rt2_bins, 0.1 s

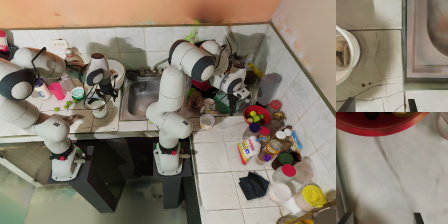R 231 -737 120, -14 -8 -99, -98 17 13, 64. L 319 66 183, 1 2 -100, -1 -100 -3, 56. Camera -599 -267 1189, 62 -3 -78, -5 -100 0

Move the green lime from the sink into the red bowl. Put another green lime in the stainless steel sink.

0 130 138 128 131 129 138 69 130 138 126 128 128 128 93
